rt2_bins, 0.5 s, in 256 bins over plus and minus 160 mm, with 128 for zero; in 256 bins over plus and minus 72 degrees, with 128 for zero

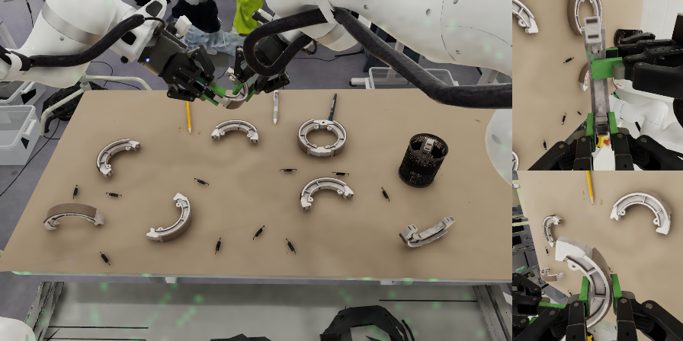R 554 43 189, -2 59 -81, 5 -81 -59, 21. L 502 92 221, -20 -79 -58, 1 -60 80, 14. Camera -124 -6 705, 66 2 -75, 1 -100 -2

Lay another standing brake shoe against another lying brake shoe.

0 128 128 128 128 128 128 255 127 128 128 128 128 128 147
